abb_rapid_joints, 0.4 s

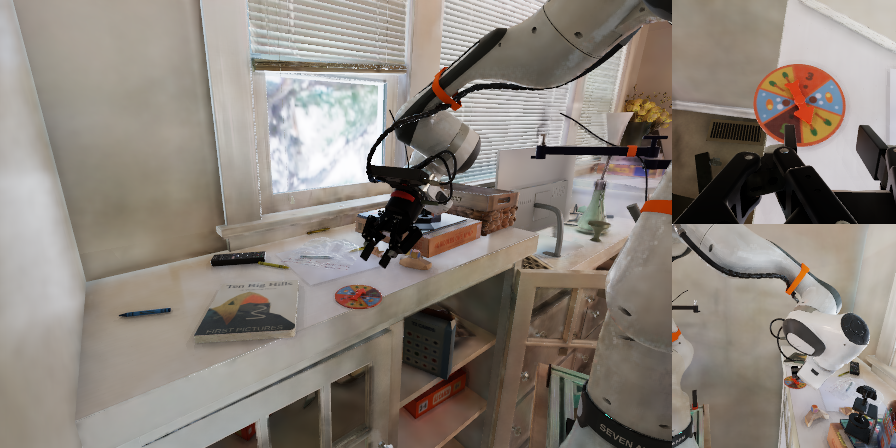R joints -14 -11 -14 -140 44 111 53, 432 -47 61, 18 68 -71, 97 -25 0, 49. Camera 136 528 332, 54 -79 -29, -83 -56 -2
MoveAbsJ [-14.0,-11.5,-13.9,-140.5,44.0,110.8,53.0], vmax, fine, tool0;
g_MoveTo 49.2;

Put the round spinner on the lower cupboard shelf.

MoveAbsJ [-10.8,-12.0,-9.3,-146.5,49.8,118.4,52.1], vmax, fine, tool0;
